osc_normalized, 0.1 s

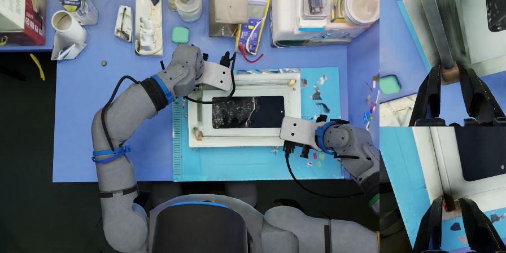R 187 -216 118, 12 33 -94, 98 -21 5, 21. L 313 12 115, -5 -13 -99, -96 26 2, 21. Camera 146 8 847, 8 4 -100, 0 -100 -4

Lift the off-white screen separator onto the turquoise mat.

[-0.004, 0.000, -0.004, 0.001, -0.001, 0.006, -0.08, -0.002, 0.000, -0.006, 0.003, 0.007, 0.001, -0.08]
